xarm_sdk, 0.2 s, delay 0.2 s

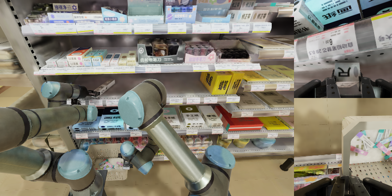R 244 137 416, 41 11 -91, 0 99 13, 4. L 440 323 843, 77 -32 -55, 39 92 0, 37. Camera -329 15 1316, 83 -3 -56, -4 -100 -1
right.set_servo_cartesian([244.3, 137.1, 416.0, 172.1, 23.7, 176.5])
right.set_gripper_position(43)
left.set_servo_cartesian([440.1, 322.7, 843.4, -179.5, 56.9, 157.7])
left.set_gripper_position(356)

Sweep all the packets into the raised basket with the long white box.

right.set_servo_cartesian([227.5, 145.9, 268.9, 172.3, 23.6, 176.6])
right.set_gripper_position(5)
left.set_servo_cartesian([440.0, 322.6, 843.4, -179.5, 56.9, 157.8])
left.set_gripper_position(0)
